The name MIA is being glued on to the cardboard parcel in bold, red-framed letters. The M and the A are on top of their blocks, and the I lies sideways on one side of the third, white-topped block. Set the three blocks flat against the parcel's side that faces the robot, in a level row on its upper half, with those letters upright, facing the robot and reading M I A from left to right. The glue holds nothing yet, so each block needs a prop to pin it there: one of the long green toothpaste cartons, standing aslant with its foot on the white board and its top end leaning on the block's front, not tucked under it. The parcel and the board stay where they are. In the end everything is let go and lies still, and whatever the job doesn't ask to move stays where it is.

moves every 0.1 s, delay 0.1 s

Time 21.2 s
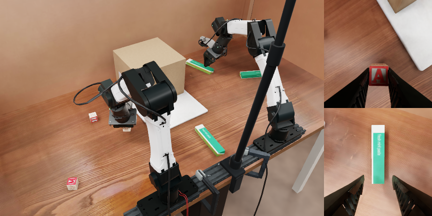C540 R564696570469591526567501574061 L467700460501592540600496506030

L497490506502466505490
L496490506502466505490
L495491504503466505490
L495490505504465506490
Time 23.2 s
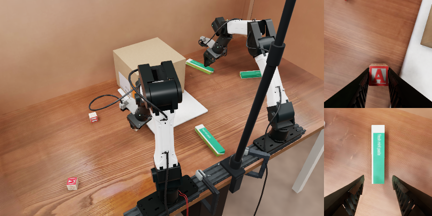C540 R564696570469591526567501574061 L473706465465588533566498575030

L493502495498498503490
L493501496498498503490
L494501496498498503490
L495501496499498502490
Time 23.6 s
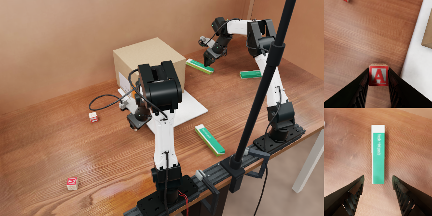C540 R564696570469591526567501574061 L472706465463587532565499576030

L496501497
L498501497
L499501498
hold
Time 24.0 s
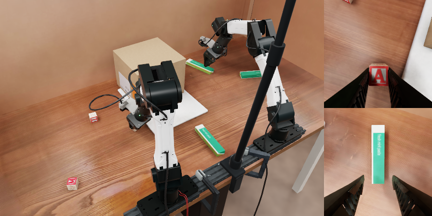C540 R564696570469591526567501574061 L472706465462587532565500576030

hold
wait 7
R500500500500500500519 L501501499499500500540
R500500500500500500519 L501501499499500500540
R500500500500500500509 L500499501500500500530
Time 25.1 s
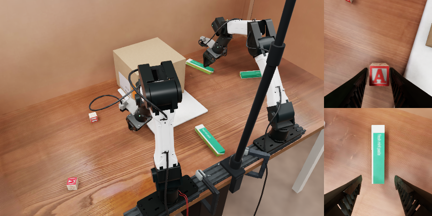C540 R564696570469591526567501574080 L472708463463588529565502576068

L498493507
L499493507
L499493507
L499493506
L499493506
L499494506
R497500502 L499482506
R494500504500499500500 L498471505
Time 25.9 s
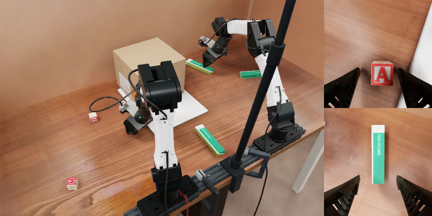C540 R564696570469591526567501574080 L472707463463588529564503576069

R492503506 L497466507505507499500
R490506510 L495466510508513499500
R491515508 L495476507507520498500
R494524506 L497485506507525497500
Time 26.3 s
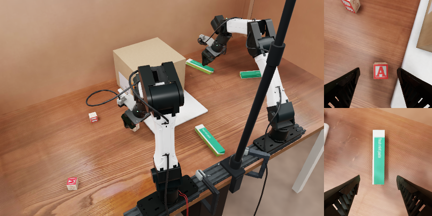C540 R562694571468591527566501575080 L469697465466586538571497570069

R495527506 L500491505507529496500
R496527505 L505498500505531496500
R497526503 L508501499505532496500
R497527502 L509500500507533496500
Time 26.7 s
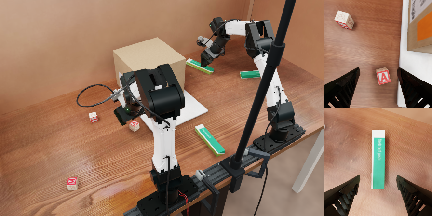C540 R561697572468590528566500575080 L466695467479584550585491551069

R498527501497500498500 L509498499509533496500
R498530499496500498500 L510497499510533497500
R499530499496500498500 L513498499511533497500
R499527500497500499500 L514499499511533497500
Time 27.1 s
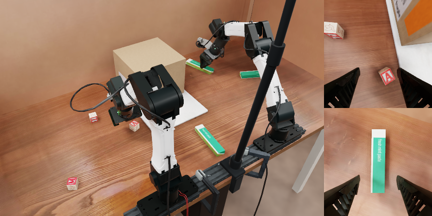C540 R561699573468591528566500575080 L464694467495579561595486527069

R499525500 L515502498512533497500
R499526499497500498500 L515504498512532497500
R499527498496500498500 L516505498513532497500
R499528497496500498500 L515502499515532498500
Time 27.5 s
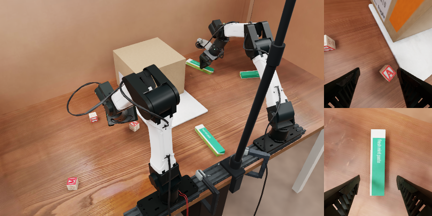C540 R560700573468590528566500575080 L464695466511574567598483503069

R499525498497500498500 L514499500517531498500
R500523498497500499500 L513496502519530498500
R501522498497500498500 L513495502520529499500
R501522498497500498500 L514495501522528499500
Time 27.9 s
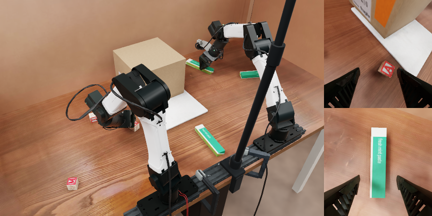C540 R560701573468590528566500575080 L466697465530565569595481476069

R501521498497500498500 L514495501523528499500
R501521498497500498500 L514496501524527499500
R501519498497500498500 L514496502526525500500
R500512499 L514495502527523501500
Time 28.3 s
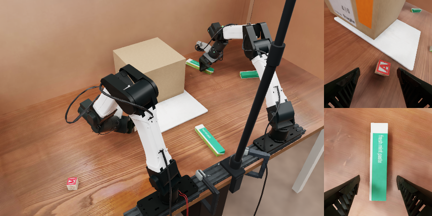C540 R560705572469591526566501575080 L469698465548554569586485452069

R500504500 L512500503524518501500
R499498502 L510504504521514501500
R500497502 L508504503516509499500
R500497502 L506504503512505498500
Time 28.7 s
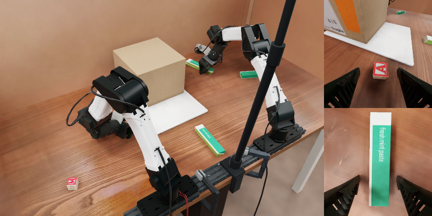C540 R561707572470592525566501575080 L472702465558544569577496437069

R499497502 L505503503509503498500
R499497502 L505504503506502497500
R499497502 L507505501505502495500
R499497502 L507504500504501495500
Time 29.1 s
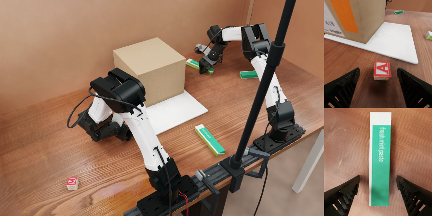C540 R561707572470592525566501575080 L471704466558542569577499436069

R499498502 L507504501504501495500
R499497502 L508504501504501495500
R500498501 L509506499503501494500
R500498501 L510504498502501493500
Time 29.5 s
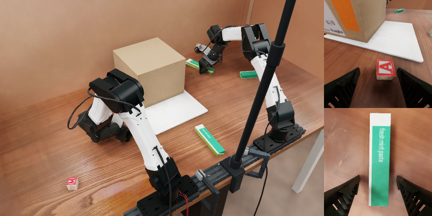C540 R560707572469592525566501575080 L470705467557542570577502436069

L511502497501501492500
L511501497502501493500
L511501497502501493500
L511501497502501493500
L511501497501501492500
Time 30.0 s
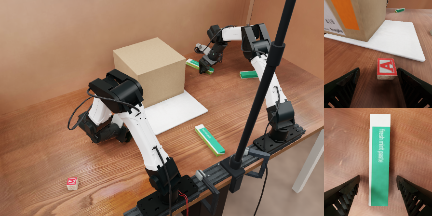C540 R560707572469592525566501575080 L471706467558541570577501436069

L510500497501501494500
L507499498501501496500
L505499499
L503499500
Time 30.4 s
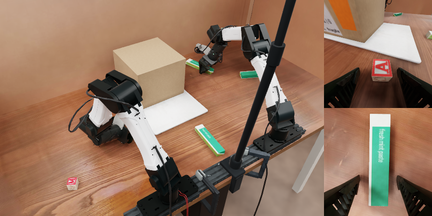C540 R560707572469592525566501575080 L472705466560537571577499436069

hold
hold
hold
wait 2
R500499500500500501460 L500501500500500500460
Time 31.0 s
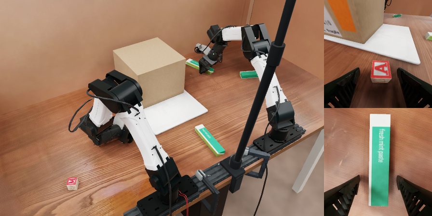C540 R560707572469592525566501575069 L473705467560537571576499435058

R500499500500500501460 L500501500500500500460
R500500500500501501460 L500501500500500500460
R500500500500500501460 L500501500500500500469
R500500499500500500467 L500501500500500500471
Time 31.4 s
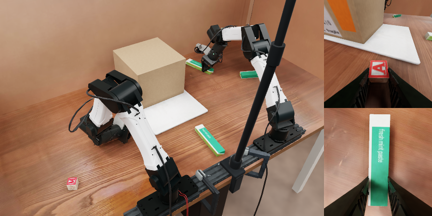C540 R560707572469592526566501575033 L473705467560537571576498435030

R500500499500500500468 L500501500500500500471
R500500499500500500468 L499501500499500500471
hold
hold
hold
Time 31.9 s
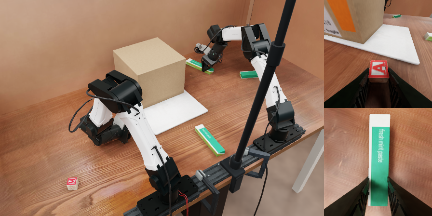C540 R560707573469592526566501575033 L473705466561537570576498435030

hold
hold
hold
R500484496500501500490 L500484502502500503490
R499468494501502501490 L503466503503501505490
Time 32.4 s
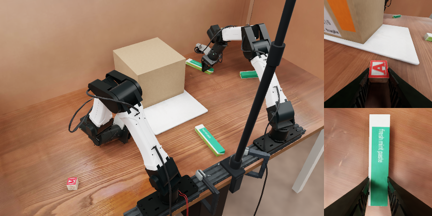C540 R561706572470592525566501575033 L474705466561537570576496435030

R497464486503504501490 L511461507509503510490
R494460482506506503490 L516458512516505515490
R492462478509507503490 L522466512517507516490
R493467476510508504490 L525472510516507514490
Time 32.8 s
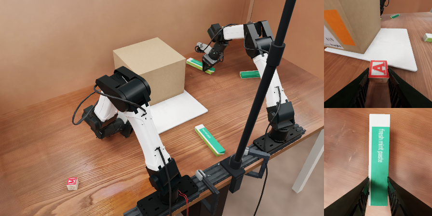C540 R559700565469590530569499573033 L479696470560536571570518431030

R495473473509509503490 L526474512517507515490
R498478472508510503490 L526475512517506515490
R498479471509511504490 L527476512516506514490
R498478470510511505490 L527478512515506514490
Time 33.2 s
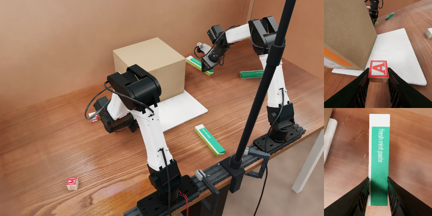C540 R557696554468586541574495568033 L488692475561533572558543431030

R499478467511512505490 L527479514516505514490
R500478466511513505490 L526479515517505514490
R502481464512513506490 L526479515516504513490
R503482465512514506490 L525479515516503514490
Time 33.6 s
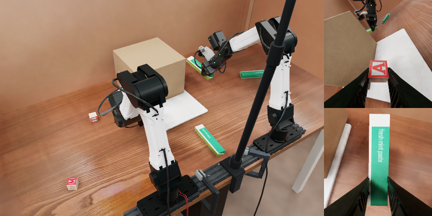C540 R555693541466578553579492561033 L498688481562529573544565438030

R505486478508512504490 L516483509511501509490
R505487478509512505490 L515483510512500509490
R506486475512512506490 L516482513515501511490
R505488477510510505490 L516485510512501509490
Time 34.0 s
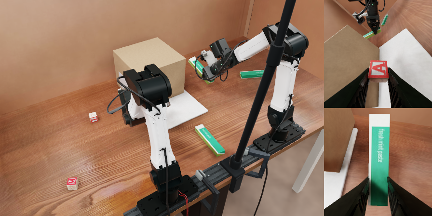C540 R555691531467571562583491555033 L504684485562525575534577446030

R505487476510510506490 L515489510510500508490
R506486474512511507490 L515491512512499509490
R507488473511511507490 L515493511512500509490
R506487472511511508490 L515496512511499508490
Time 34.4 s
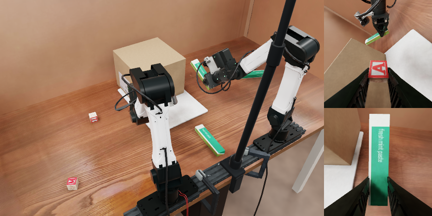C540 R554690520465562570586492551033 L511681489562520576526586456030

R507487471512512508490 L513495514512499509490
R507488469512511508490 L514493515513499509490
R505487470513510509490 L512491519514499509490
R504487470513510510490 L511487524517498510490
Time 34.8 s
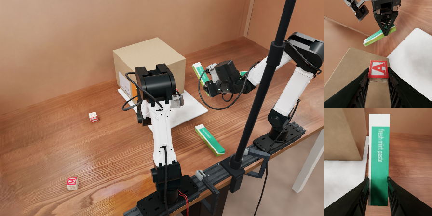C540 R553688507462550577588493548033 L517681492563516576518592466030

R503489472512509509490 L509485525516498509490
R501490476511508508490 L507485524516497509490
R500490481511507507490 L505485523515497508490
R500493484509506506490 L504486522514497507490
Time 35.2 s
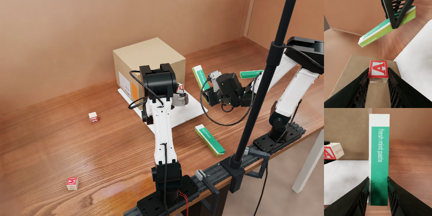C540 R549684496455536582587498549033 L521679499562509578510598481030

R502499487507506502490 L503487519512498506490
R505501494505506500490 L500487514509498504490
R504499496505506501490 L499487512509497503490
R503499496504505501490 L499487511509497503490
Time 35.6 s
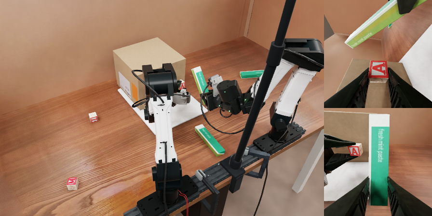C540 R547684491454529584587498549033 L523678503562505578505599489030

R502501495504504500490 L500488511508498503490
R503501496503503500490 L500488510507498503490
R503501496503503500490 L500487510507498503490
R502500495503503500490 L500487509508498502490
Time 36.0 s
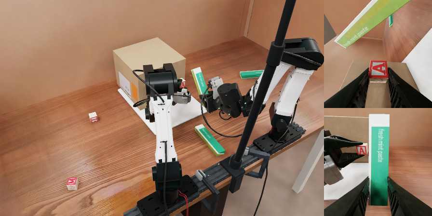C540 R546683488452526584587499550033 L524678505562504578503600493030

R501500495504503500490 L500487509508498502490
R503501498503504499490 L499489508506498502490
R505502502502504498490 L498489506505498501490
R505502503502504498490 L497488505505498501490
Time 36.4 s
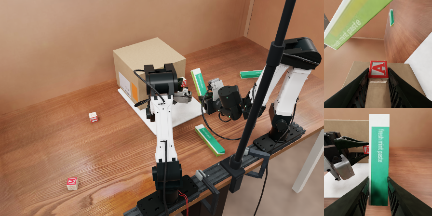C540 R545683486451524584586499550033 L525677506562502578502600495030

R505502503502504498490 L497489504504498501490
R504501503502504498490 L497489504504498501490
R504501503502504498490 L497489504504498500490
R503500502501503499490 L498489504504498500490
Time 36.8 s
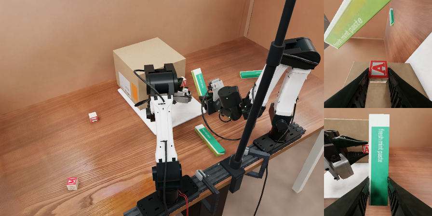C540 R546684487453524585587498549033 L525677506561502579502600497030

R501500501 L498492503
L499495501
L500496500
L500497500
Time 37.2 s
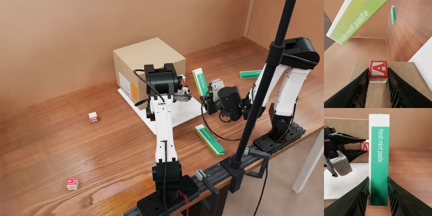C540 R547684487455524586588497547033 L524676507560500580501600499030

L500497500
L501497500
R498499500 L501498500
R498499500 L500498500
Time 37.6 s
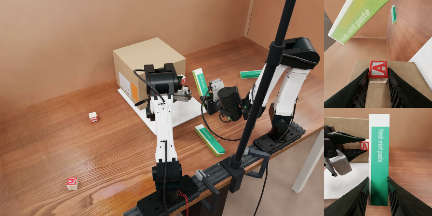C540 R547684487455524586588497547033 L524676507560500580501600499030

R498498500 L500498500
R498498500
R498498500 L500498500
R498498500 L500498500
R499498500
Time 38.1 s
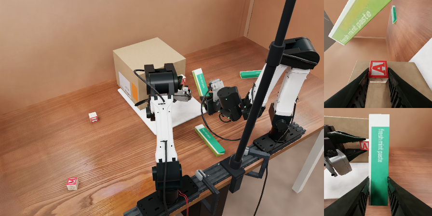C540 R547684487455524586588497547033 L524676507560500580502600499030

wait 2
R491506502 L497497505
R483512504 L494495510501500501490
R477520506499499500490 L492497511
R480521506 L492501508500500501490
R485517505498499499490 L493505505
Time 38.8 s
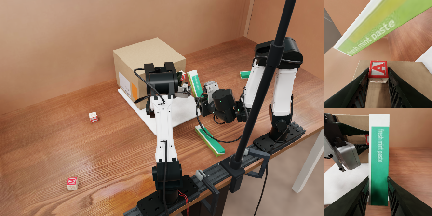C540 R539689488453523585588499548033 L524671511560497580501600502030

R489515506 L492508505
R491512507 L492511504
R492513507 L492512504
R497509505 L492514502
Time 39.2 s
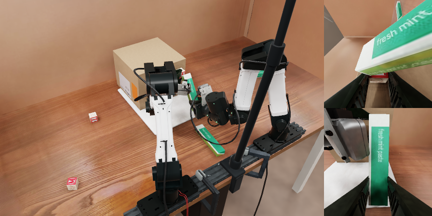C540 R535692489453524585587499549033 L524670512560496580501600504030

R498508505 L493516500497501500490
R499508506 L493517499497501500490
R498510507 L494517499496501500490
R500509506 L495517500496500500490
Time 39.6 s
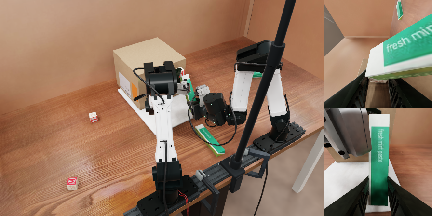C540 R534693490453524585588500548033 L523670512560496580501600503030

R499508506 L496514500
R499508507 L498510500
R500507506 L499505499
R502507504 L499502500
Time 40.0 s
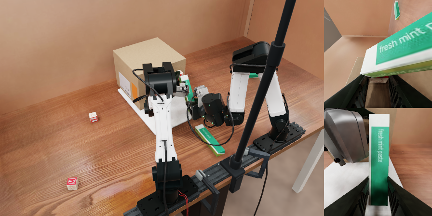C540 R533695491453524585588500548033 L522673512560498580502600501030

R502504503
R502504503
R502504503
R503504503
R502503502
R502502501
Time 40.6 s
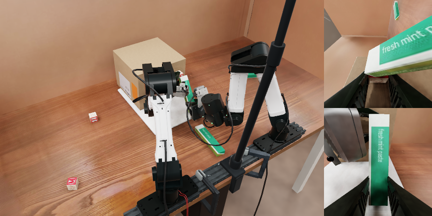C540 R532695492453524585587500548033 L522674512560499580501600501030

R502502501
R502502501
R502502501
R502501501
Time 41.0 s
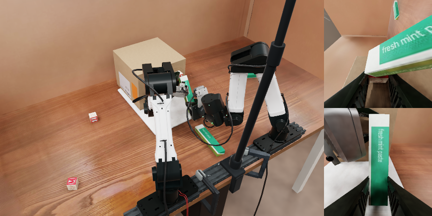C540 R532696492453525585587500549033 L521674513560499580501600500030

R502501501
R502501500
R502501500
R502501500
R502501500
R502501500
R502501500
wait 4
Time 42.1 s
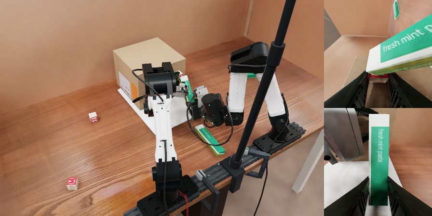C540 R533696492453525585587499548033 L521674513560499580501600500030

hold
R500500500500500500528 L500499500500500500514
R500500500500500500528
R500500500500500500522
L500499500500500500489
L500499500500500500489
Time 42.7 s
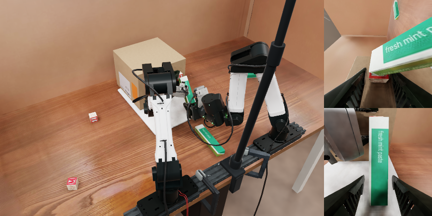C540 R533696492453525585588499548060 L521674513560499580501600500035

L500500499500500500495
hold
hold
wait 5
R501499497 L500500500500500500536
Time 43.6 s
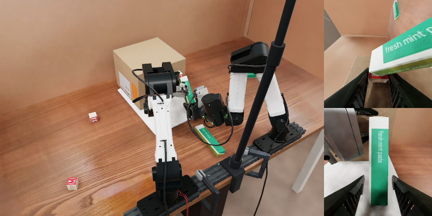C540 R533696492453525585588499548060 L521674513560499580501600500032

R503498494500498500500 L500499500500500500536
R506495489500497501500 L500500500500500500516
R507490485500496501500
R505477481500495503500 L494500491
